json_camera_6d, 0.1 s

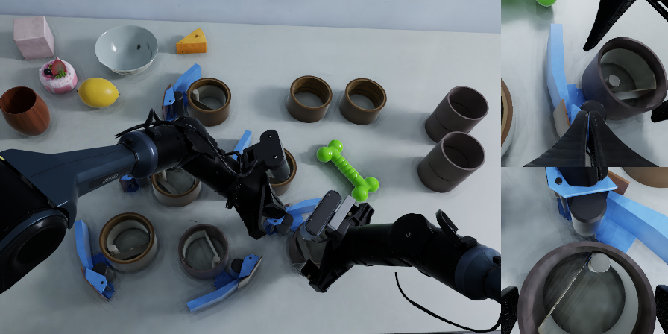R 114 133 697, -44 16 88, 59 -69 42, 99. L 46 73 687, 65 47 59, 13 70 -70, 2. Camera 704, 9 -46 -88
{"right": {"position": [0.114, 0.133, 0.697], "rotation": [-0.679, -0.703, -0.212, 0.587, -0.693, 0.418], "gripper": 0.099}, "left": {"position": [0.046, 0.073, 0.687], "rotation": [0.748, -0.531, -0.397, 0.128, 0.704, -0.699], "gripper": 0.002}}

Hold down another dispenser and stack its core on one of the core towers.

{"right": {"position": [0.114, 0.133, 0.697], "rotation": [-0.679, -0.703, -0.211, 0.588, -0.693, 0.418], "gripper": 0.100}, "left": {"position": [0.044, 0.080, 0.694], "rotation": [0.763, -0.528, -0.374, 0.138, 0.698, -0.702], "gripper": 0.002}}
